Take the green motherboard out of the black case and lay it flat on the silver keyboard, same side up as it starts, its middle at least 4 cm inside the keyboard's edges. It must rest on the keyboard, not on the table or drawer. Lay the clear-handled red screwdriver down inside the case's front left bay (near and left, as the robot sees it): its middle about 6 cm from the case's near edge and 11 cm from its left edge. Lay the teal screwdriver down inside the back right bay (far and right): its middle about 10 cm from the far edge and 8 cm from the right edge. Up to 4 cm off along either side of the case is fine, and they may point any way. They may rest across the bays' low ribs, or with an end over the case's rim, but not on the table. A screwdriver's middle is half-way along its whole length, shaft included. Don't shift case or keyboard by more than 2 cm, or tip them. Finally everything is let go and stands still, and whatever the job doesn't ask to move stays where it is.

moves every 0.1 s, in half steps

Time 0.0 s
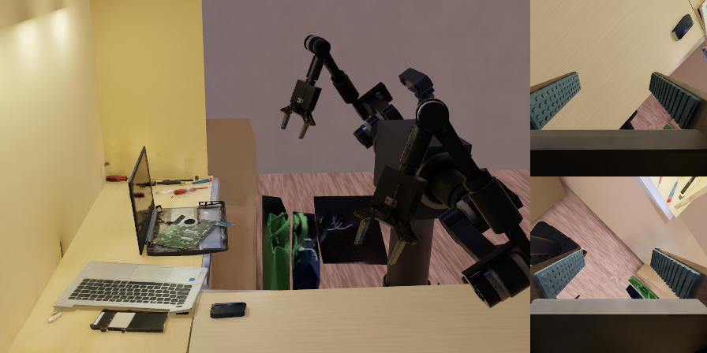C520 R528661796467594495431480570086 L559663549470595494430482569086 E500536

R494500497500502500500
R477500487498508498500
R457500475497518496500
R438506460495524493500
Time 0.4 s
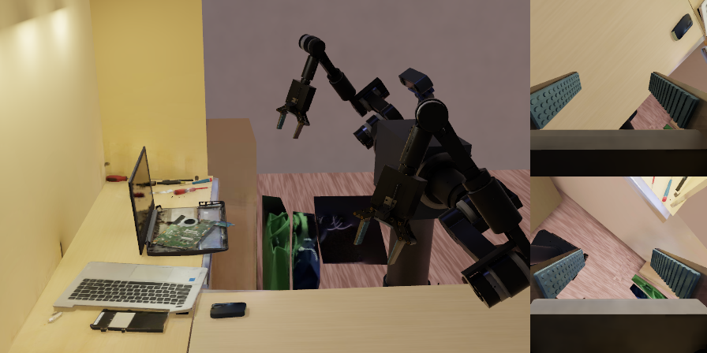C520 R523661794468595496438482576086 L559663549470595494430482569085 E500536

R424512445493528493500
R416522430493532491500
R413536415493534491500
R416548406491534491500
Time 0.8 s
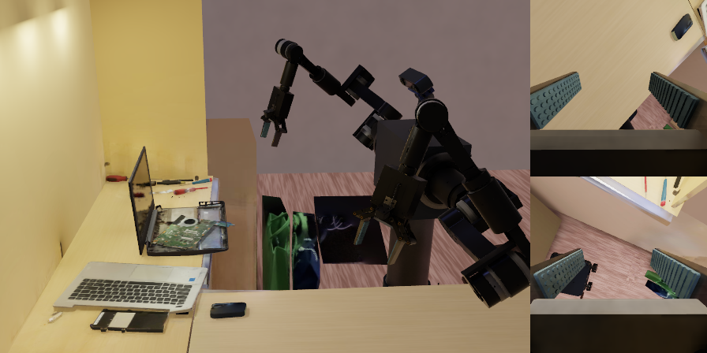C520 R503666778473596498463491592086 L559663549470595494430482569085 E500536

R425556401491532491500
R437560400493526491500
R452558408493522493500
R468548428495516493500
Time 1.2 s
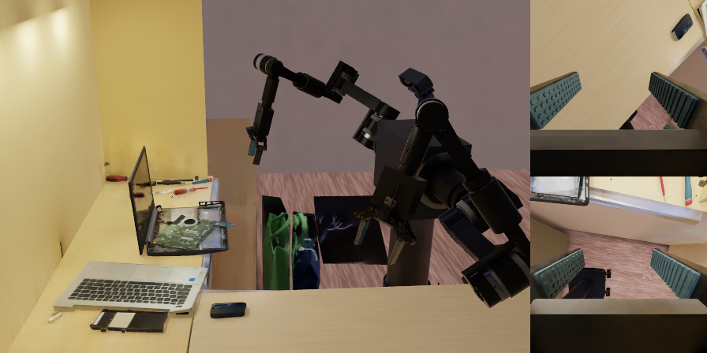C520 R490677759477597498483498599086 L559663549470595494430482569085 E500536

R485532456496508496500
R496514481
R501506494
R502502498
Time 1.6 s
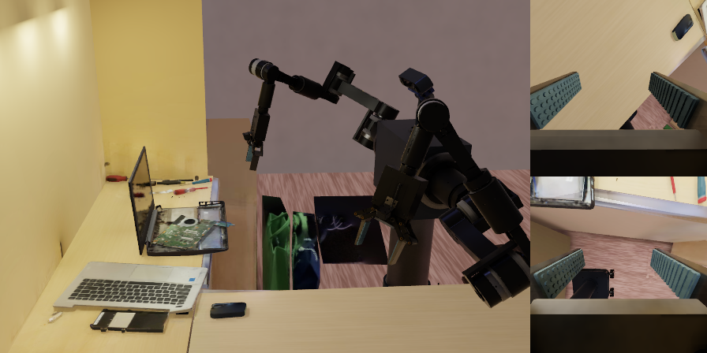C520 R488680755478598498485499599086 L559663549470595494430482569085 E500536

hold
R502504496
R500502498
hold
B505499500
B510497500
B514495500
B517494500
B517493500
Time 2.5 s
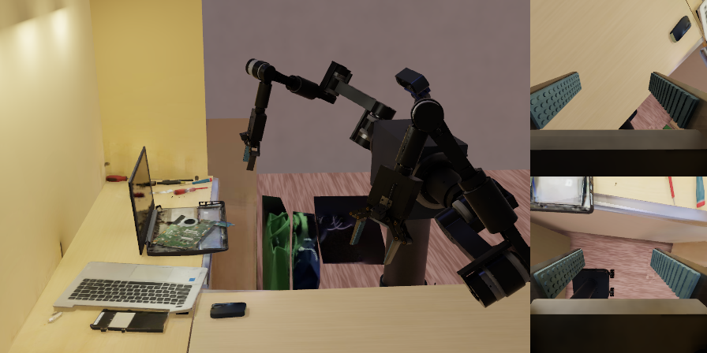C520 R485680755478598497485499599086 L556663549470595494430482569085 E500536

B517493500
B517493500
B517493500
B517493500
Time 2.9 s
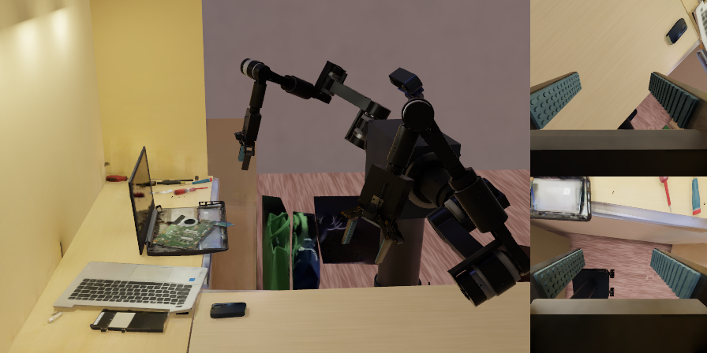C520 R480680756478598497485499599086 L551663551470595494430482569085 E500536

B517493500
B517493500
B517493500
B517493500
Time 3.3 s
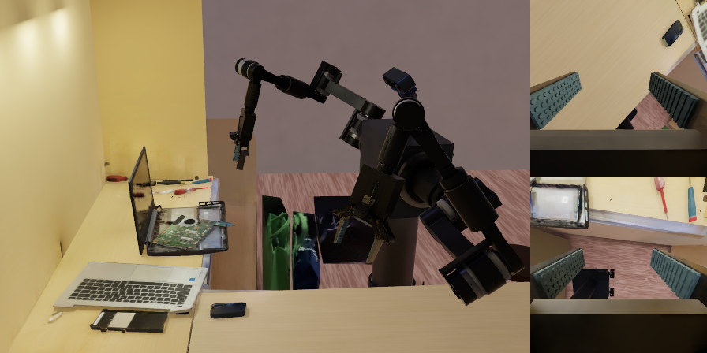C520 R476680757478598497485499599086 L547663551470595494430482569085 E500536

B518493500
B518493500
B518493500
B517493500
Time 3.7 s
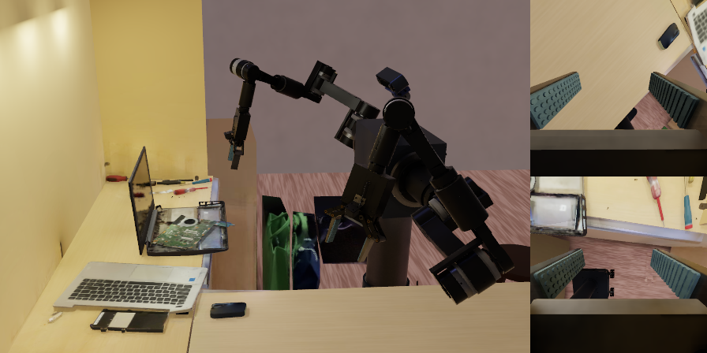C520 R471680759478598497485499599086 L542663553470595494430482569085 E500536

B517493500
B517493500
B517493500
B517493500
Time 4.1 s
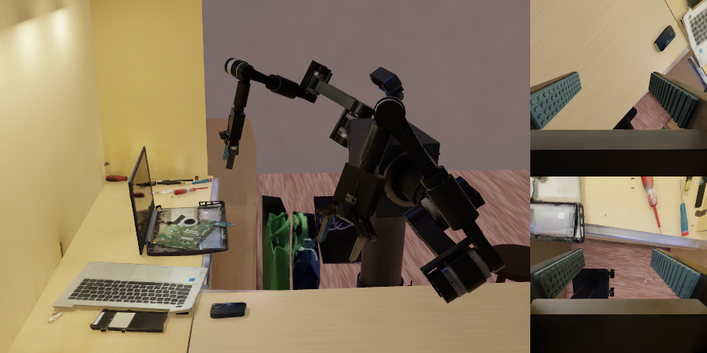C520 R467680760478598497485499599086 L538663554470595494430482569085 E500536

B517493500
B517493500
B517493500
B517493500
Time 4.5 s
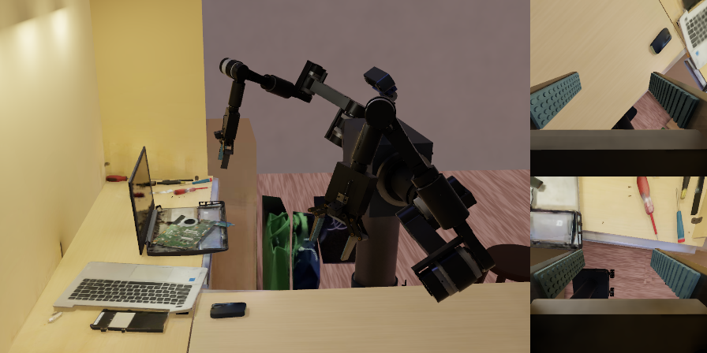C520 R462680761478598497485499599086 L533663555470595494430482569085 E500536

B517493500
B517493500
B518493500
B518493500
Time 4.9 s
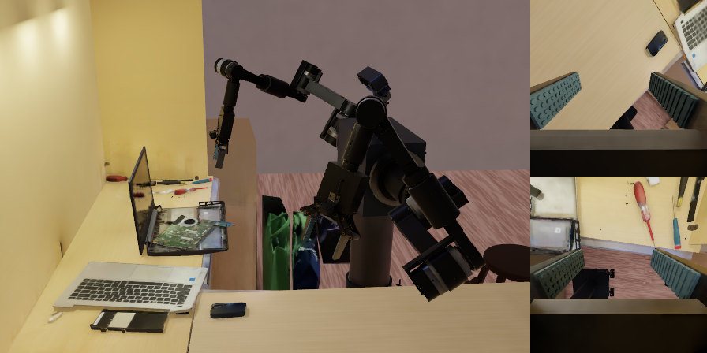C520 R457680762478598497485499599086 L528663556470595494430482569085 E500536

B518493500
B517493500
B517493500
B517493500
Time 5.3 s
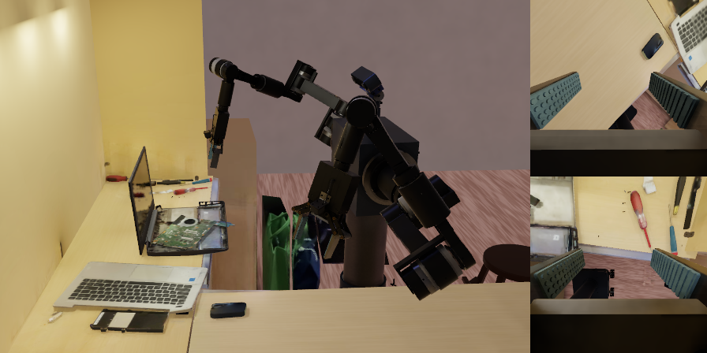C520 R453680763478598497485499599086 L524663557470595494430482569085 E500536

B517493500
B517493500
B517493500
B517493500
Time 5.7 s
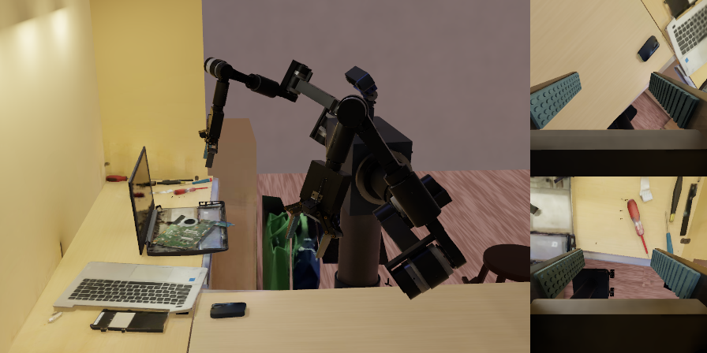C520 R448680764478598497485499599086 L519663558470595494430482569085 E500536

B517494500
B517493500
B517493500
B517493500
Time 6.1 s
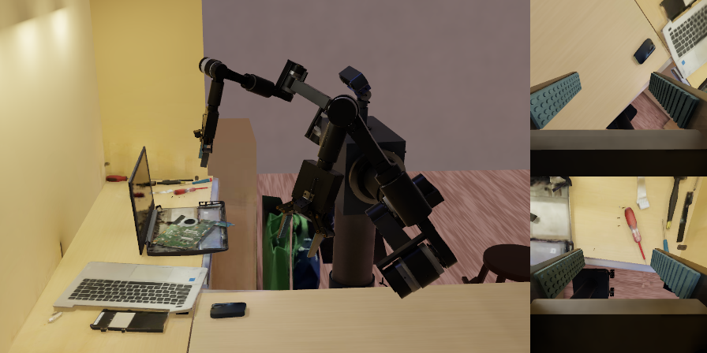C520 R443680765478598497485499599086 L514663559470595494430482569085 E500536

B518493500
B518493500
B518493500
B513495500
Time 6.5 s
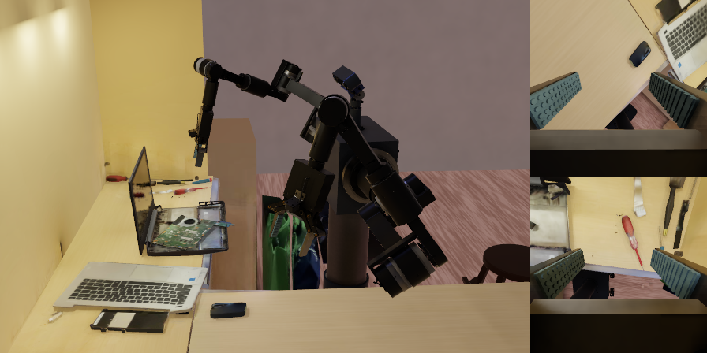C520 R438680766478598497485499599086 L509663560470595494430482569085 E500536

B508497500
hold
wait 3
L498500502
L489496505498504500500
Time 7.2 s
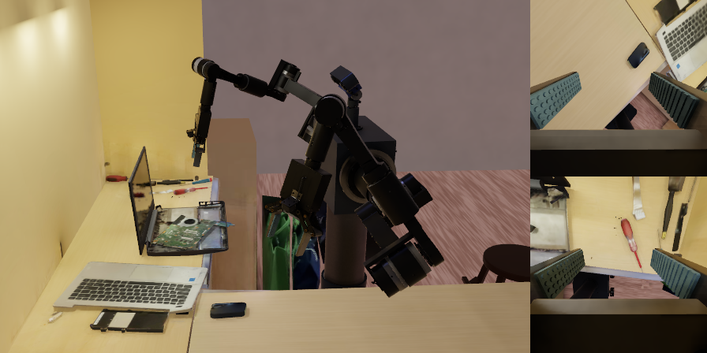C520 R437680766478598497485499599086 L508663560470595494430482569085 E500536

L479490509496506500500
L468486516494510499500
L457484523494514497500
L448482532492516497500
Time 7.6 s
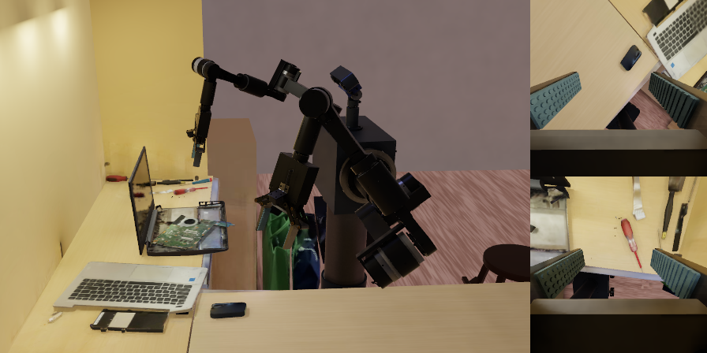C520 R437680766478598497485499599086 L500659564470595493436485575085 E500536

L440482543490518499500
L433482556490522497500
L427486568490524497500
L424492581490526497500
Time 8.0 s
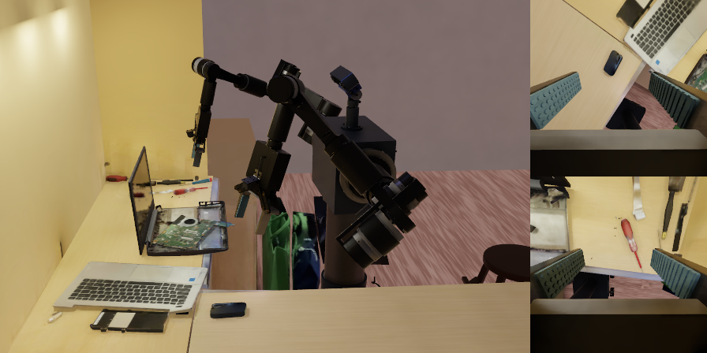C520 R437680766478598497485499599086 L485656577470595491449492585085 E500536

L422500595491528495500
L422508609493530495500
L427520622493530495500
L433530637493532495500
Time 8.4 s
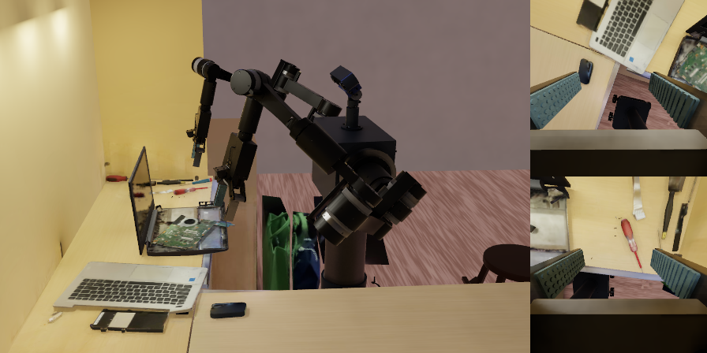C520 R437680766478598497485499599086 L468658601472596492469499595085 E500536

L442538646493532493500
L453548655495534493500
L464556661497534494500
L476562660497532494500
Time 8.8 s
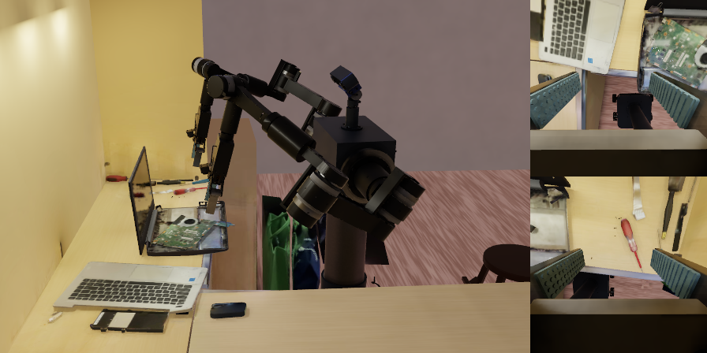C520 R437680766478598497485499599086 L458668634475597496493503600085 E500536

L490566662497530494500
L505568656499528494500
L516570651501528494500
L525568640501528494500
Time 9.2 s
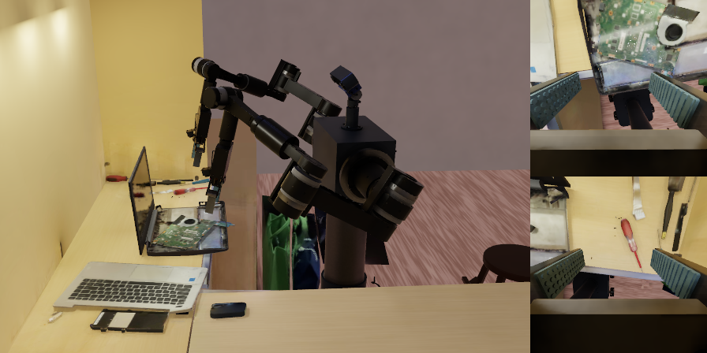C520 R437680766478598497485499599086 L459682666478598500514503599085 E500536

L531562625501524494500
L535556609501520494500
L535546593502518496500
L531536574502514496500
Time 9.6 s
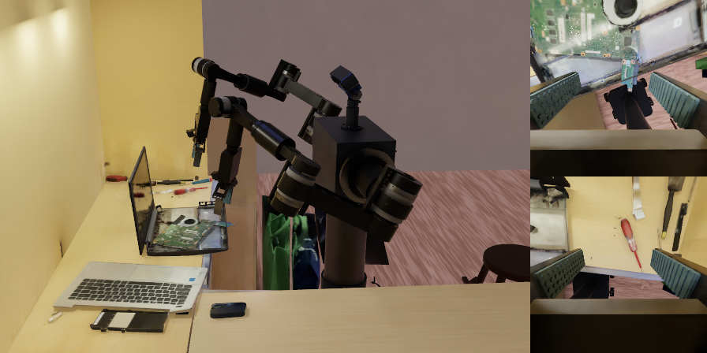C520 R437680766478598497486499599086 L466693688482598505529501596085 E500536

L524528551500510498500
L514518530
L505506511
hold
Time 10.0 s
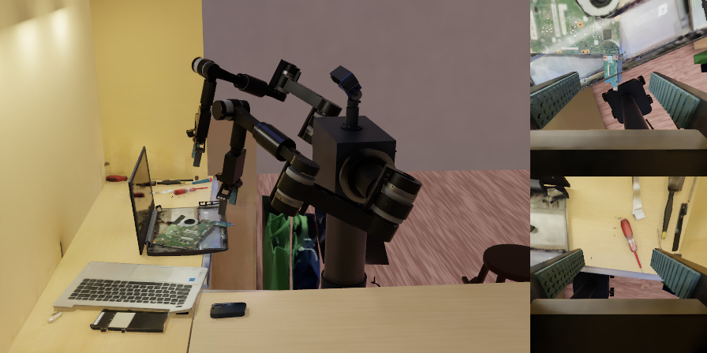C520 R437680766478598497486499599086 L469696694483598506532500595085 E500536

hold
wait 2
L492510499500502498461
L484520498500506498461
L484522498500506500471
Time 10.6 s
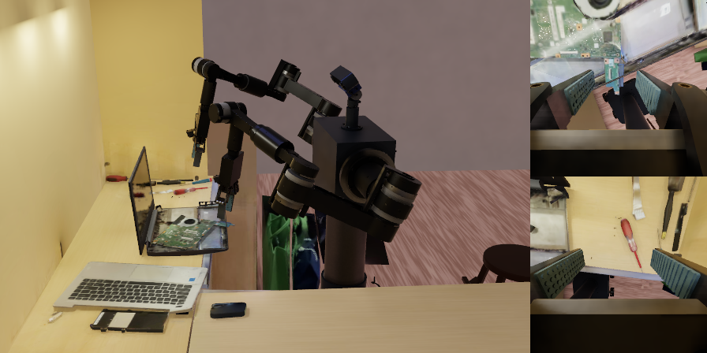C520 R437680766478598497486499599086 L467698693484599506534500594056 E500536

L484522498500506500491
L488516499500504500507
L494518499
L496522502
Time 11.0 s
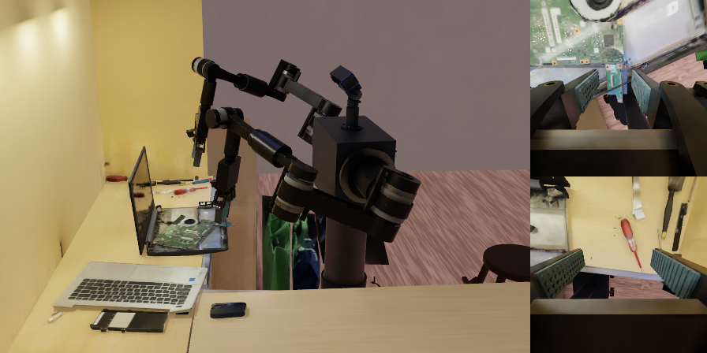C520 R437680766478598497486499599086 L464702693484599506536500593045 E500536

L496520502
L498518502
L500512500
L498508500
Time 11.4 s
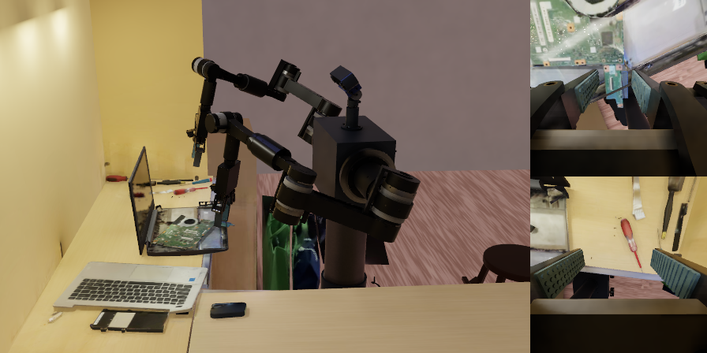C520 R437680766478598497486499599086 L464706694484599506537500593045 E500536

L498506500500500500460
L500502500500500500460
L500500500500500502465
L498498496500498502467
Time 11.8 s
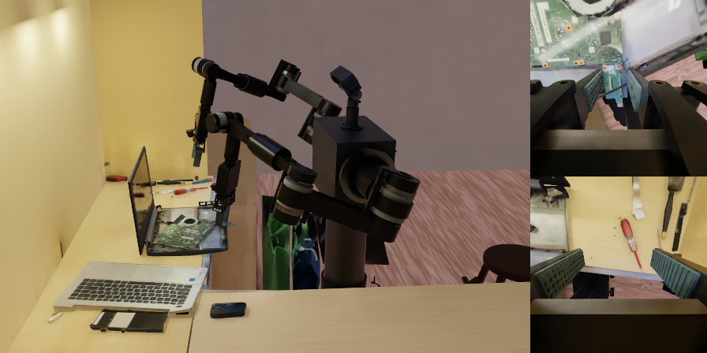C520 R437680767478598497486499599086 L464705695484598507537499593033 E500536

L498498498500500500467
L498500500500500500467
L500492500
L500484500
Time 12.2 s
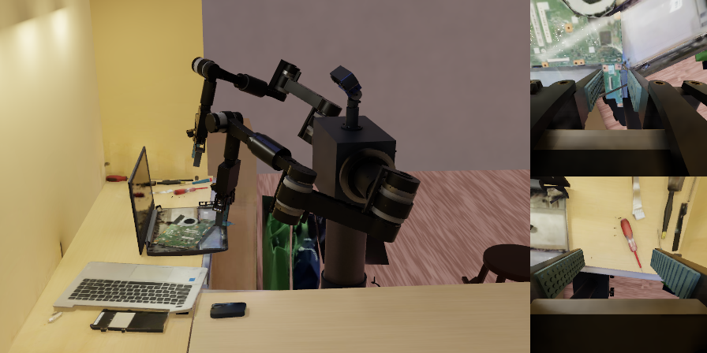C520 R437680767478598497486499599086 L464704694484598507536499593033 E500536

L510484501
L522486503
L524486503
L522486503
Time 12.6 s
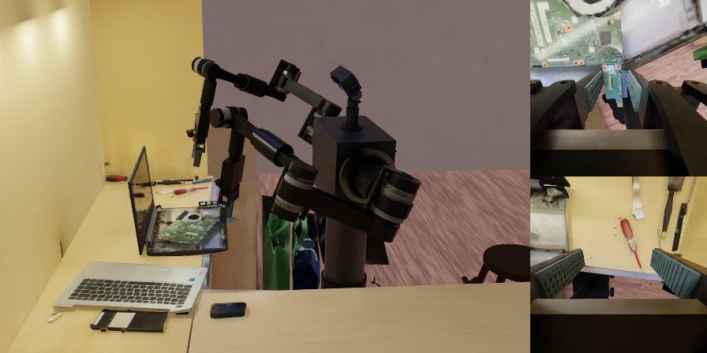C520 R437680767478598497486499599086 L468701695484599507536499593033 E500536

L522486503
L516490502
L516490500
L522486501
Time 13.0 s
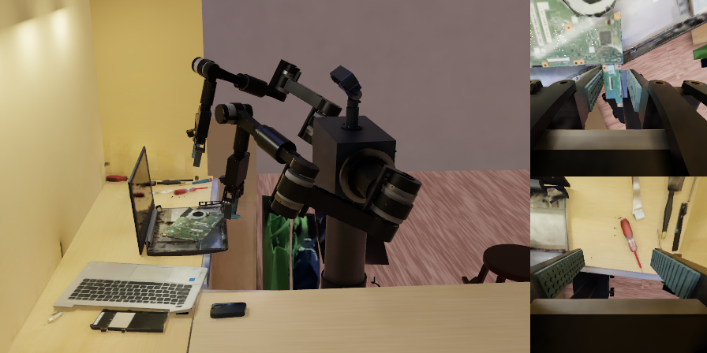C520 R437680767478598497486499599086 L472698695484598507536499593033 E500536

L524486503
L522486503
L522486503
L516490502
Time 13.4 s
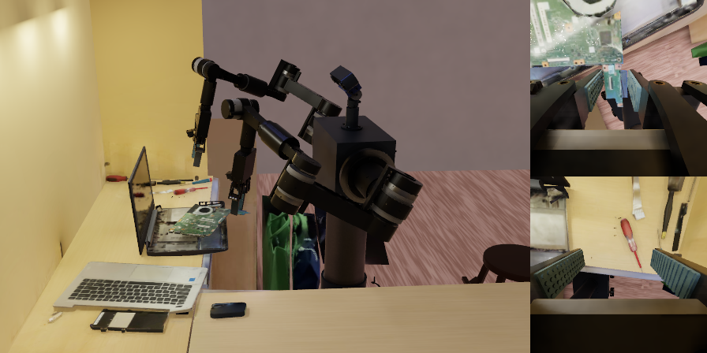C520 R437680767478598497486499599086 L477695696484599507536499593033 E500536

L506496501
hold
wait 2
L495498491
L476494465500496500490
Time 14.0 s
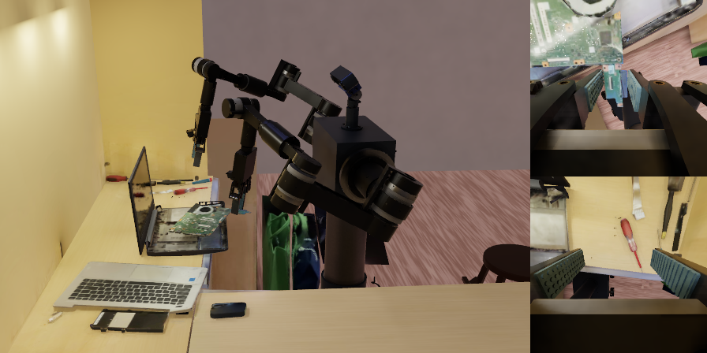C520 R437680767478598497486499599086 L478695695484599507536499593033 E500536

L456488430502492500490
L440484398502490502490
L431488373502486502490
L435492353502484500490
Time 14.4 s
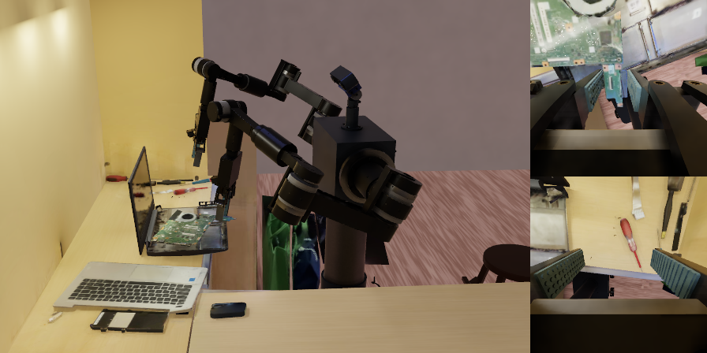C520 R437680767478598497486499599086 L466692675482598507530499595033 E500536

L441498336502482498490
L455506334502482498490
L469512337502482500490
L482516349500482500490
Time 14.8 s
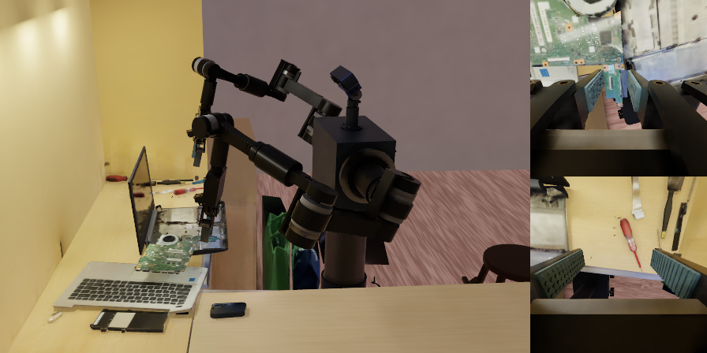C520 R437680767478598497486499599086 L455693637482598505516497599033 E500536

L493516374500486498490
L499514405500490498490
L500510446500492498490
L501504478
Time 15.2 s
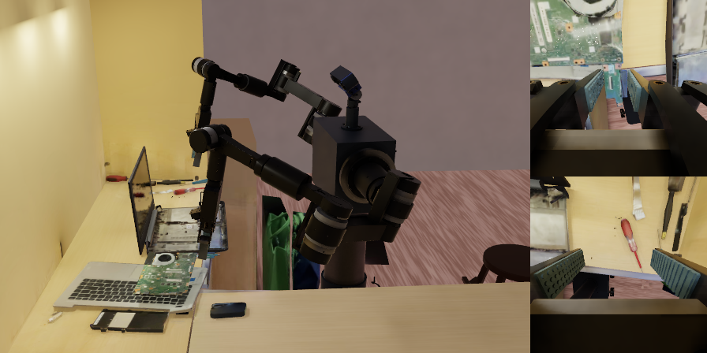C520 R437680766478598497485499599086 L456696619483599504509497600033 E500536

L500502496
hold
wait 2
L492510499
L484518498
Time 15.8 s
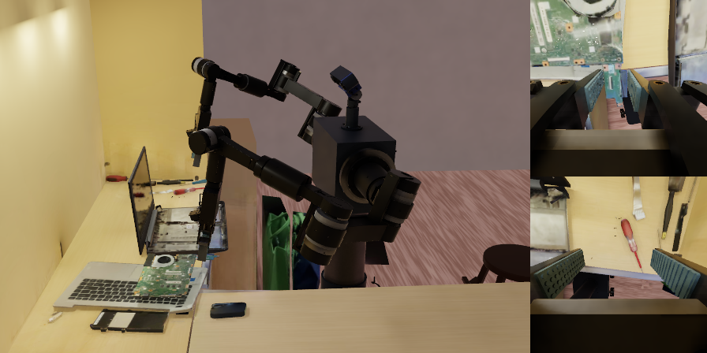C520 R437680766478598497485499599086 L455696619483599504509497600033 E500536

L480520498
L480520498
L482520498
L482520500
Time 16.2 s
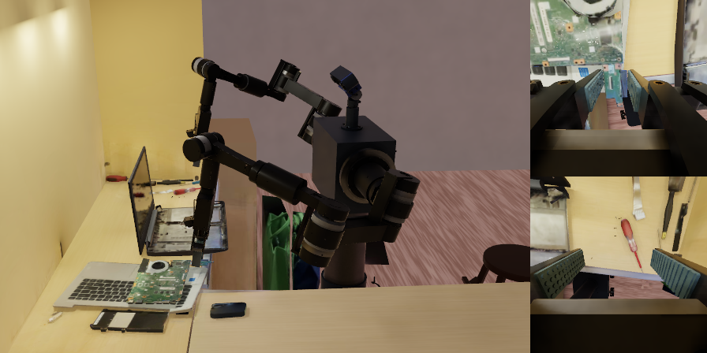C520 R437680766478598497485499599086 L450701618483599504509497600033 E500536

L490512501
L498512500
L500516500
L500514500
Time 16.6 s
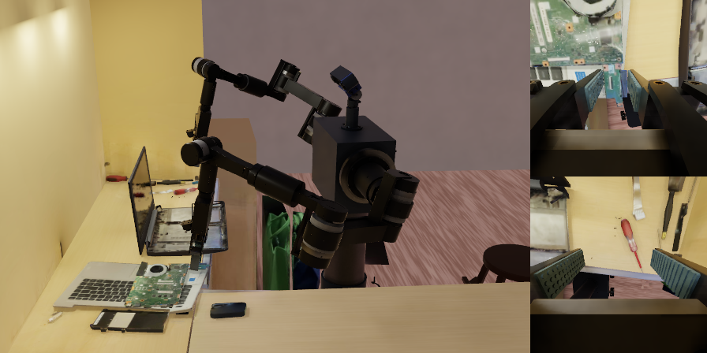C520 R437680766478598497485499599086 L449704618483599504509498600033 E500536

L500510500
L500506500500500500516
L500502500500500500516
L500500500500500500515
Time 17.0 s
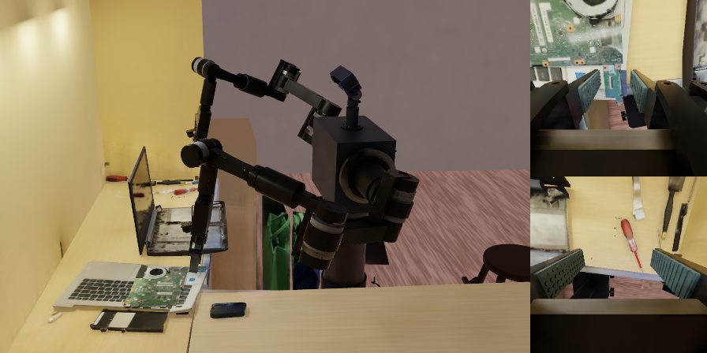C520 R437680766478598497485499599086 L449705618483598503509498600041 E500536

L500500500500500500506
hold
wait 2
L500488500
L500476500
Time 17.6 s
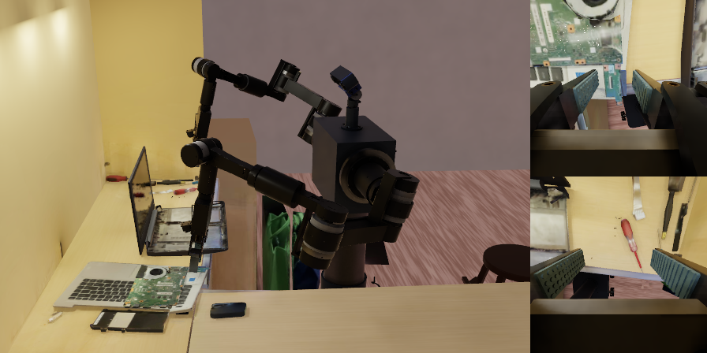C520 R437680766478598497485499599086 L449703618483598504509498600047 E500536

L500474500
L500474502
L500472500
L500474500
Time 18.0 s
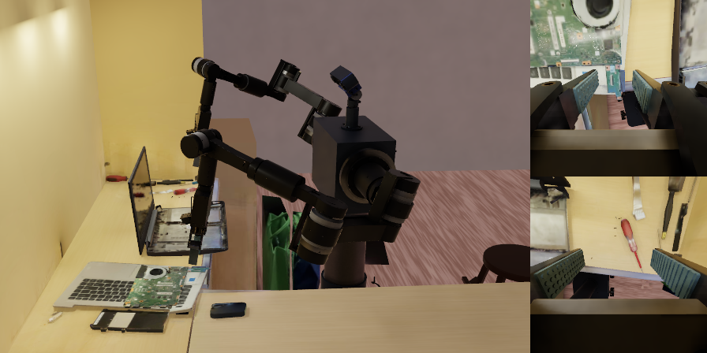C520 R437680766478598497485499599086 L449698618483598504509498600047 E500536

L500486500
hold
hold
hold
L507476473498490498500
